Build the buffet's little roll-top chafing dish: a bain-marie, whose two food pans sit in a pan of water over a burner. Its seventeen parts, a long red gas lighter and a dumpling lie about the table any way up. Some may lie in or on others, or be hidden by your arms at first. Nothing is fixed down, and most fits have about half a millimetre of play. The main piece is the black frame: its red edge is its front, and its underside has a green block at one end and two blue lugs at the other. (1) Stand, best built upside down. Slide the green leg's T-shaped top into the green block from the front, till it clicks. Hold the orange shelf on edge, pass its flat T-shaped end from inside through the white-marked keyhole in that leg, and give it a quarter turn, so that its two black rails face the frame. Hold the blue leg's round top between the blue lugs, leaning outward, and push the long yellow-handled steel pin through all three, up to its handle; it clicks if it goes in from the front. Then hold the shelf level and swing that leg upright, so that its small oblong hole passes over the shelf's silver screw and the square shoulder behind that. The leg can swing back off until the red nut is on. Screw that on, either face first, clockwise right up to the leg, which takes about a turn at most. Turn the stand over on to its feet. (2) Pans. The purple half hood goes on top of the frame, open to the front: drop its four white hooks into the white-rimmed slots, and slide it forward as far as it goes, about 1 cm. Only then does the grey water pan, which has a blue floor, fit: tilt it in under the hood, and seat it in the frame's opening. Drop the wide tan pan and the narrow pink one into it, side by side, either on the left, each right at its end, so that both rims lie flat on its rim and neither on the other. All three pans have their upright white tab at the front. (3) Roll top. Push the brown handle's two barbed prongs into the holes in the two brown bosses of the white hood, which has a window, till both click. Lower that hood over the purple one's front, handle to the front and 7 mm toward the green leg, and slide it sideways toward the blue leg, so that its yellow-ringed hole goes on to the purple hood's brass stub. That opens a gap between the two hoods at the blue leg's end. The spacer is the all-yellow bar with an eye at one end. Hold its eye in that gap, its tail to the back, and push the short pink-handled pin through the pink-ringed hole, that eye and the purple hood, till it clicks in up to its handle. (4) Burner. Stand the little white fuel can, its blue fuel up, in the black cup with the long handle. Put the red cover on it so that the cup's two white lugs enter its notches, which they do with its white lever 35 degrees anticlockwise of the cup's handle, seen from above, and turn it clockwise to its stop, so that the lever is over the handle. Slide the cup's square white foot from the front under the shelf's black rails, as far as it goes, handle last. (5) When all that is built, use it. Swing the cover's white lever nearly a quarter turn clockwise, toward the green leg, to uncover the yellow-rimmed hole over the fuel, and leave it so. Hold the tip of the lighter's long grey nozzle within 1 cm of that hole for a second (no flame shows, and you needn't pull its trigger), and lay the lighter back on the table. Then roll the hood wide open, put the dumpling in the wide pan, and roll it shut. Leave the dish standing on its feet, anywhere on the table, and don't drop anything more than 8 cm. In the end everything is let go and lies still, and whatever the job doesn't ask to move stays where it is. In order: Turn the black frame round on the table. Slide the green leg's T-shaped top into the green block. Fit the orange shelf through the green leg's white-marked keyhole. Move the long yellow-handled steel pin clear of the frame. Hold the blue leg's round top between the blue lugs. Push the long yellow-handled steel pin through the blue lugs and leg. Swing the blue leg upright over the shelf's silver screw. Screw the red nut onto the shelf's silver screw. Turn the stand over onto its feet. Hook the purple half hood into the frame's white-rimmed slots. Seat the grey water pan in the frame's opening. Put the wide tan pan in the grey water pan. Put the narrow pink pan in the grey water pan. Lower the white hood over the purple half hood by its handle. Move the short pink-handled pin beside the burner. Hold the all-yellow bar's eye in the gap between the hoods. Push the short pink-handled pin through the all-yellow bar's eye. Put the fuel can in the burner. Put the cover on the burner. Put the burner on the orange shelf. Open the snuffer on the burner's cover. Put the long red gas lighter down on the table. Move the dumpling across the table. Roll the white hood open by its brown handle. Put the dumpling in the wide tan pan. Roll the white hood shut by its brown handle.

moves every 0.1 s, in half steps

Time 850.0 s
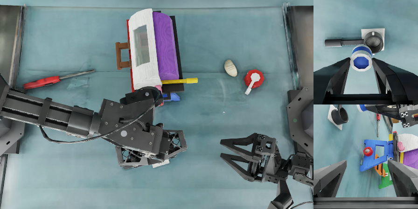C576 R536669263407527523484410542059 L495674262496600498598504521031

R493504451484488499500 L542514495499492494490
R488508458487488498500 L528508498499496494490
R483508461488490499500 L518504495
R481508465488490499500 L514502498
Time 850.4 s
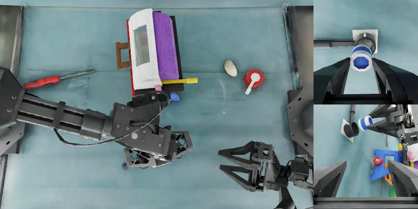C576 R535671256406530515480414547059 L499678262497600498597504523031

R481506472490492500500 L511500498
R482506480491494499500 L508502499
R483504483493496500500 L506502499
R482504480493496500500 L503504500
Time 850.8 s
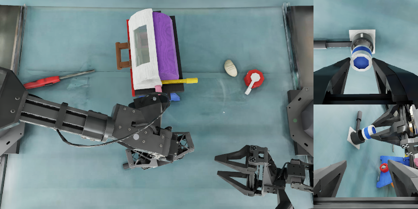C576 R533672253406531510478416550059 L500680262498600498597502523031

R482504480493496500500 L502506501
R486504485493498500500
R488500489
R490498493 L502494501
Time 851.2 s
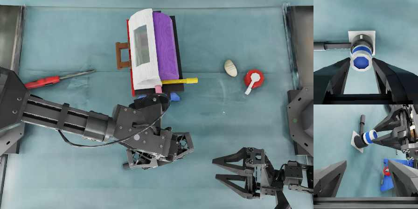C576 R532673252406532508476418552059 L500681262498600498597502523031

R492498494 L500494500
R492498494 L502492501
R492498494 L501492498
R492498494 L501492498
R492498494 L501492498
R492498497 L501492498
R492498497 L501492498
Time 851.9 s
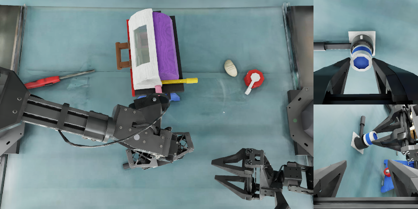C576 R531673251406532508477418552059 L500682262498600498597502524031

R496498499 L501492498
L501492498
L501492498
L501492498
R497498498 L501492498
L501492498
L501492498
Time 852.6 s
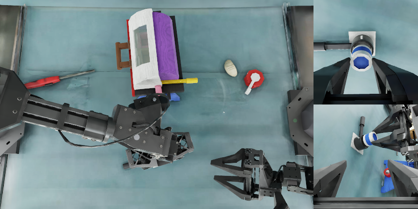C576 R531673251405532508477418553059 L500682262498600498597502524031

L501492498
L501494498
L501500498
L501506498
L502510501
L500510500
L499508502
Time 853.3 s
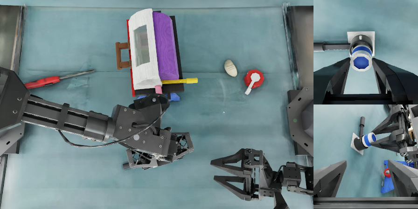C576 R531673251405532508477418553059 L500682262499600498597501524031

L498512503
L499510502
L500506503
L500506503
L499506502
L499506502
L499506502
L499504502
L499504502
L499504502
L499504502
L499504502
L499504502
L502504501
L502504501
L499504502
L499504502
L502504501
L500500503
L498494503
L500498503
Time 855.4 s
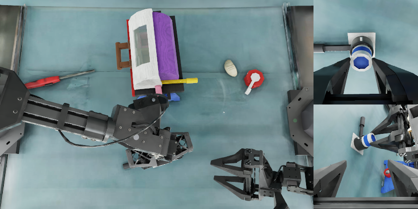C576 R531673251405532508477418553059 L500683262499600498597502524031

L503502500
L502504501
L500506500
L500506500
L499506502
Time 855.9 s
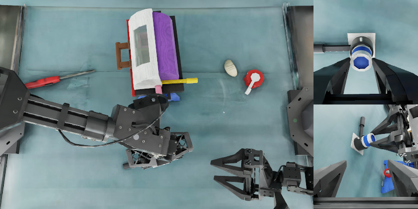C576 R531673251405532508477418553059 L500683262499600498597501524031

L500504500
hold
hold
hold
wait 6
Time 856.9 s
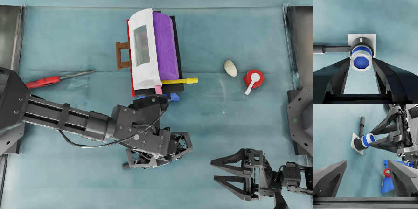C576 R531673251405532508477418553059 L499684262499600498597502524031

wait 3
L502504501
L502506501
L503508500
L501508498
L501510498
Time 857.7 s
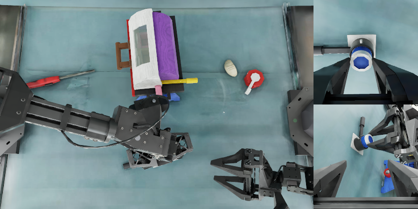C576 R531673251405532508477418553059 L500685262499600498597502524031

L501510498
L498506499
L498504499
hold
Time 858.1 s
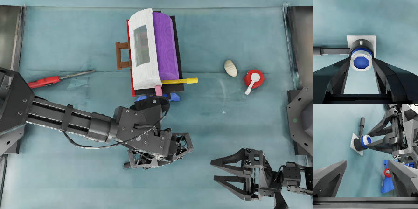C576 R531673251405532508477418553059 L500686262499600498597501524031

hold
L496502499
L496502499
L496502499
L496502499
L496502499
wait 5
L501498498500502500519
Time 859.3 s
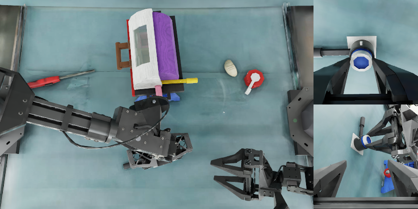C576 R531673251405532508477418553059 L500687262499600498597502524032

L501498498498502499519
L500498500500502500516
hold
hold
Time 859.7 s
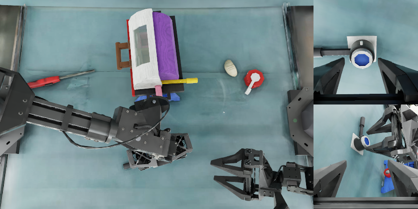C576 R531673251405532508477418553059 L500687262498600498597502523048

hold
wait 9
R529498508500500500506 L503482500
R557494516500500500506 L503464500
R580490515 L503452500
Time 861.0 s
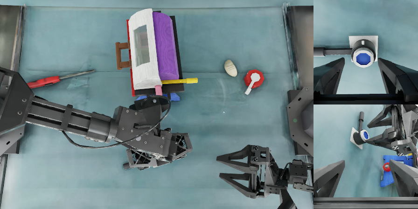C576 R536672253406532509477418553064 L499685262497600498597503523048

R560492508 L506456499
R538490519492500497500 L486448502
R525486534486504492500 L465440508
R517488531487504494500 L463448508
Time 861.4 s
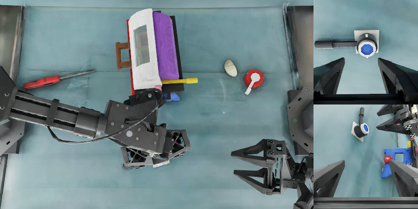C576 R543669256406534507476422558064 L497676263499600498597502523048

R489488541486506492500 L450460512
R466488552482506490500 L434468515
R453484564481508489500 L425464516
R457484568485506490500 L449478511
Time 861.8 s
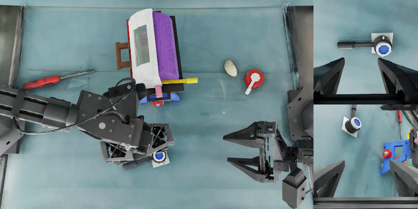C576 R537667265409540508475430568064 L487669265499600498597501523048

R465484568491502491500 L474494506
R466482566493500493500 L488506504
R477486543496500495500 L492506501
R485488546500500493500 L493504503
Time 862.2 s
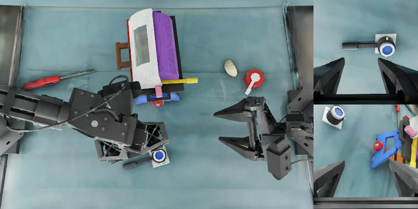C576 R533665277411545508474435571064 L485668265499600498597501523048

R488486552502498490500 L494506501
R488484577502502490500 L494506501
R491488555502502494500 L494506501
R502492550504500491500 L494506501
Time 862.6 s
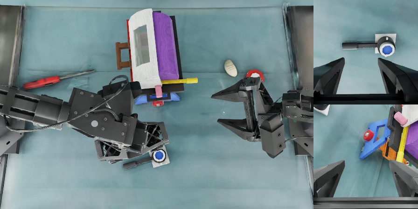C576 R533664288414550510470435570064 L485668265499600498597501523048

R511498554506498485500 L493506503
R516498575509500480500 L496504502
R511498554505502486500
R520504545505498482500
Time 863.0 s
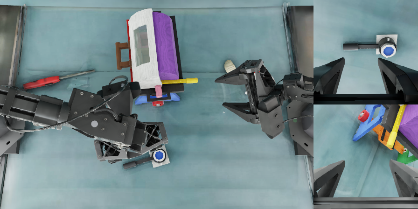C576 R536665298420558513465436568064 L485669265499600498597502523048

R528510547507496476500
R534512553507498473500
R539516552506498467500
R547522548505494462500
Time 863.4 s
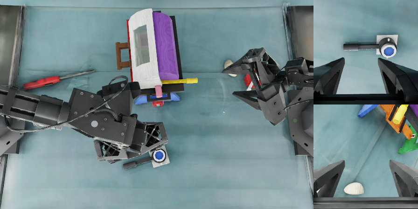C576 R545669307432572513450441564064 L484669266498600498597502523048

R531514532503496475500
R534516529501496474500
R539522525500492466500
R547528530498492457500
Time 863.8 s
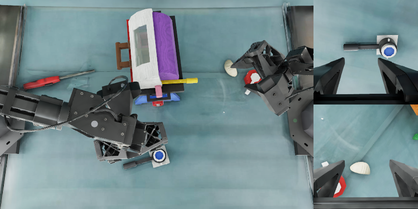C576 R553673312447584512438452561064 L484669266498600498597502523048

R548530529497492456500
R546528522494490457500
R542526517493488458500
R526516511493492471500
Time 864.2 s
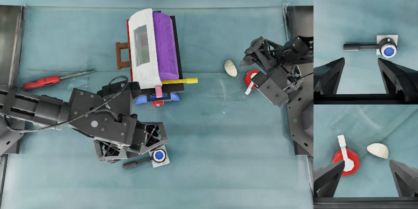C576 R563678316469595507425471559064 L484669266498600498597502523048

R521512508494492474500
R521512508493492475500
R521514508493492475500
R513510506495494482500
